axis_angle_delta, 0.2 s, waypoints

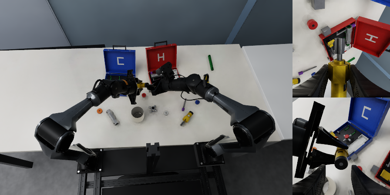R 286 -27 216, 38 71 -60, 69 -64 -33, 40. L 317 33 167, 53 -52 -67, 80 5 60, 32. Camera -153 26 922, 47 -3 -88, -5 -100 0

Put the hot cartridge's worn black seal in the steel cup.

right position: 0.0 0.0 -0.8; rotation: -0.49 0.82 -0.29 0.8; gripper: 4.0
left position: -0.3 0.0 -0.5; rotation: 0.34 0.94 -0.05 1.8; gripper: 1.9
